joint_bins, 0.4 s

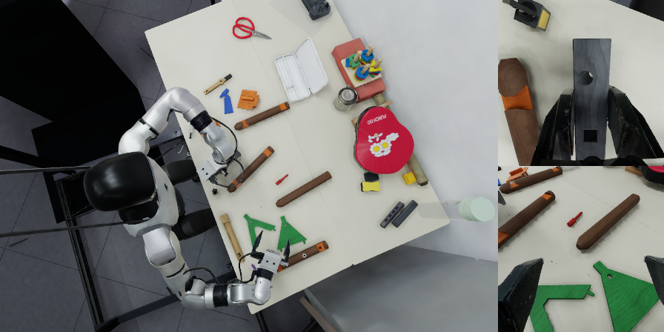R joints -6 -53 -18 7 31 15 70, 293 -250 121, 59 71 -37, 77 -64 1, 83. L joints -92 47 -97 -10 -11 -5 -67, 203 42 48, -26 -9 -96, -33 94 0, 24. Camera 240 -160 1040, 7 17 -98, 93 -37 0

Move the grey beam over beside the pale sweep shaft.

128 128 128 128 128 128 128 255 126 143 131 112 121 149 133 33
